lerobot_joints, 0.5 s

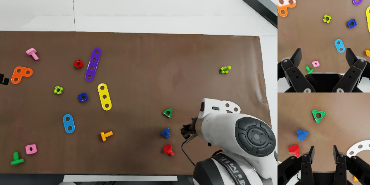R joints 18 -14 5 -135 0 120 -11, 417 -222 161, 0 -3 -100, 58 -82 2, 46. L joints -2 0 3 -92 1 92 10, 559 459 337, 0 2 -100, -10 -99 -2, 88. Camera 459 14 760, 15 -2 -99, 0 -100 2
{"right_j1.pos": 17.7, "right_j2.pos": -14.4, "right_j3.pos": 5.4, "right_j4.pos": -134.8, "right_j5.pos": -0.1, "right_j6.pos": 119.6, "right_j7.pos": -11.0, "right_grip.pos": 52, "left_j1.pos": -2.2, "left_j2.pos": 0.4, "left_j3.pos": 2.9, "left_j4.pos": -91.5, "left_j5.pos": 0.9, "left_j6.pos": 92.4, "left_j7.pos": 9.5, "left_grip.pos": 100}

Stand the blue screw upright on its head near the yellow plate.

{"right_j1.pos": 21.6, "right_j2.pos": -13.9, "right_j3.pos": 7.8, "right_j4.pos": -142.2, "right_j5.pos": 2.1, "right_j6.pos": 128.7, "right_j7.pos": -15.6, "right_grip.pos": 53, "left_j1.pos": -2.2, "left_j2.pos": 0.4, "left_j3.pos": 2.9, "left_j4.pos": -91.5, "left_j5.pos": 0.9, "left_j6.pos": 92.4, "left_j7.pos": 9.5, "left_grip.pos": 100}
